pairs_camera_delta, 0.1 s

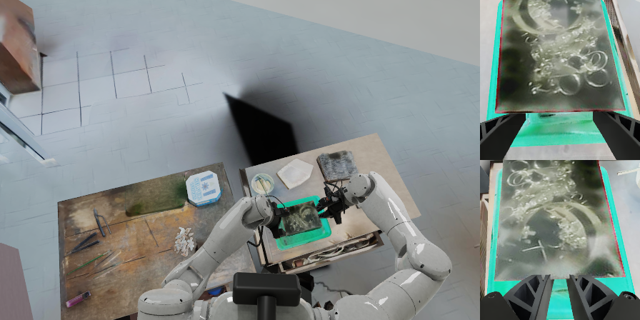R 318 214 1224, -48 50 72, -19 -86 48, 12. L 162 251 1209, 47 34 82, 21 86 -48, 79. Camera 1241, 2 -48 -88

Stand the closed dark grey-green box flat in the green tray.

R: position x=-3 y=+2 z=+0 rotation rx=-0.1 ry=-1.0 rz=+0.0 grip=-1 | L: position x=+10 y=+0 z=-3 rotation rx=+0.2 ry=+1.0 rz=+0.0 grip=-1
